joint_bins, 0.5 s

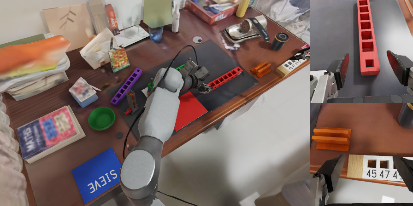R joints -96 -42 8 66 120 -11 -46, 557 -595 104, 55 18 -82, 22 -97 -7, 73. L joints -20 -75 58 -56 -56 22 48, 629 -156 54, 8 -76 -65, -99 -11 1, 56. Camera 231 308 814, 47 -22 -86, -44 -90 -1

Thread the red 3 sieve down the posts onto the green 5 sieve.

105 140 141 101 124 128 126 185 124 128 135 129 121 125 127 142
